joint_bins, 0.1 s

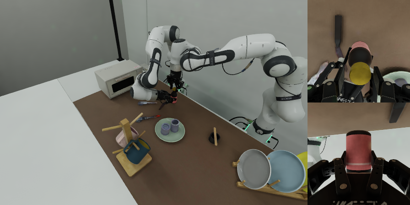R joints -7 25 24 -110 29 79 33, 330 -148 105, -86 33 -40, -36 -93 0, 50. L joints -46 19 -22 -90 7 108 115, 335 -151 182, -2 0 -100, 0 100 0, 50. Camera 993 370 787, -49 -56 -66, -75 66 0

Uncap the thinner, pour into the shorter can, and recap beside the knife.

128 128 128 128 128 128 128 28 128 128 128 128 128 128 128 145
